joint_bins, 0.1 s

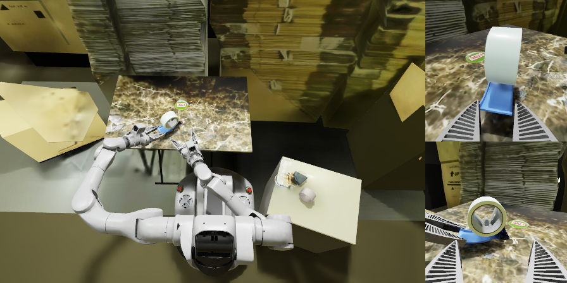R joints -79 -4 -47 -112 14 -37 -26, 571 196 86, 86 45 -25, 46 -89 0, 118. L joints 63 80 36 -87 -61 11 -38, 620 335 44, 62 -56 -55, -67 -75 0, 54. Camera -140 5 1311, 48 1 -88, 2 -100 0

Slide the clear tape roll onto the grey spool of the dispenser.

128 128 128 128 128 128 128 255 147 132 111 121 120 132 141 72
